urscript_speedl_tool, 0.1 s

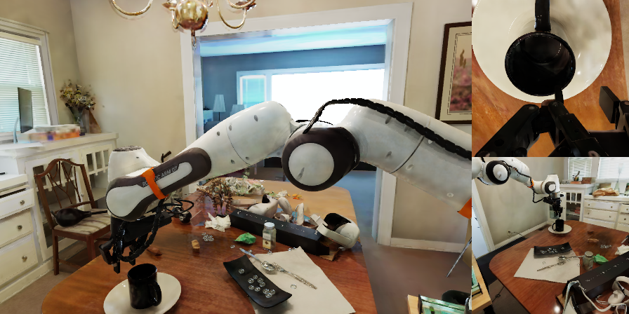R -320 447 695, -14 99 8, -58 -2 -82, 44. Camera 592, 0 19 98, 100 1 0

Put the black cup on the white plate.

speedl(in_tool([0.003, 0.004, -0.005, 0.00, 0.00, 0.00]), a=5)
rq_move(128)
